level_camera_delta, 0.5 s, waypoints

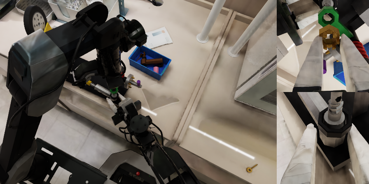R -93 665 260, -59 17 79, 81 8 58, 32. L -78 538 262, -2 100 -1, -34 0 94, 22. Camera 695, 0 92 39, 100 0 0

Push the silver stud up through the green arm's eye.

R503488502501499499468 L500500500500501500478
